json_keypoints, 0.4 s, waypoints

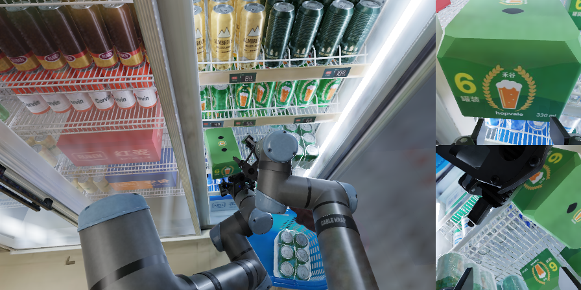R 541 -149 212, 52 -1 -85, 55 77 32, 87. L 535 -59 36, 78 23 -58, 28 -96 0, 69. Camera 73 2 890, 60 0 -80, -1 -100 0
{"right": {"points": [478.5, -147.0, 314.2, 511.5, -190.2, 194.5, 570.6, -107.4, 229.1]}, "left": {"points": [441.2, -85.8, 105.7, 547.7, -101.5, 36.4, 522.7, -15.9, 36.0]}}

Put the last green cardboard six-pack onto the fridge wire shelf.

{"right": {"points": [474.4, -152.0, 318.8, 504.6, -195.9, 198.6, 566.0, -114.3, 232.3]}, "left": {"points": [447.8, -86.1, 104.8, 554.3, -101.5, 35.3, 529.0, -15.5, 35.4]}}
